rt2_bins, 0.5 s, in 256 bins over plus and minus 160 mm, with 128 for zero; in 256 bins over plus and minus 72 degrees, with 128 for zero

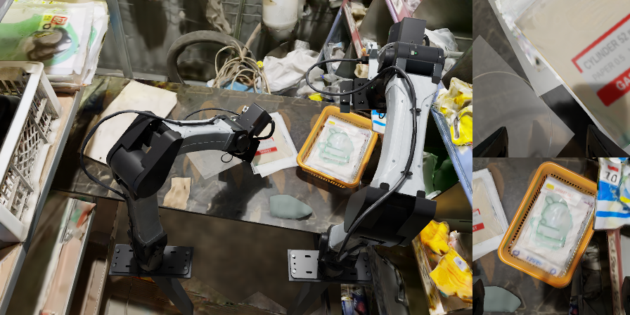R 281 -280 311, 47 -2 -88, -1 -100 2, 98. L 332 12 67, 53 2 -85, -31 -93 -21, 55. Camera -255 -11 883, 56 3 -83, 4 -100 -1

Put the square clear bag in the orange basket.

0 128 128 128 128 128 128 0 140 179 108 116 154 185 71
